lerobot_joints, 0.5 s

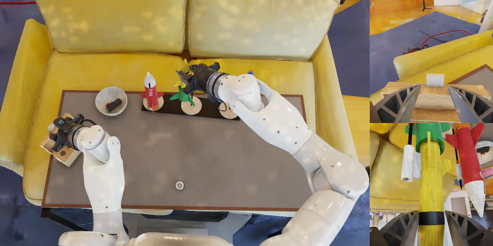R joints -16 -48 12 -91 -100 -34 3, 612 18 493, 59 61 -53, -71 70 2, 30. L joints 86 -90 -100 -108 -34 38 70, 438 460 338, 38 73 -56, 89 -46 -1, 36. Camera -14 3 1459, 41 0 -91, 5 -100 2
{"right_j1.pos": -16.1, "right_j2.pos": -48.4, "right_j3.pos": 12.0, "right_j4.pos": -91.2, "right_j5.pos": -99.7, "right_j6.pos": -34.4, "right_j7.pos": 2.5, "right_grip.pos": 37, "left_j1.pos": 86.2, "left_j2.pos": -89.8, "left_j3.pos": -99.6, "left_j4.pos": -107.6, "left_j5.pos": -33.7, "left_j6.pos": 38.3, "left_j7.pos": 70.2, "left_grip.pos": 45}

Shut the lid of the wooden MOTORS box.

{"right_j1.pos": -17.3, "right_j2.pos": -48.7, "right_j3.pos": 11.1, "right_j4.pos": -90.4, "right_j5.pos": -100.9, "right_j6.pos": -32.8, "right_j7.pos": 1.9, "right_grip.pos": 0, "left_j1.pos": 86.2, "left_j2.pos": -89.8, "left_j3.pos": -99.6, "left_j4.pos": -107.6, "left_j5.pos": -33.7, "left_j6.pos": 38.3, "left_j7.pos": 70.2, "left_grip.pos": 46}
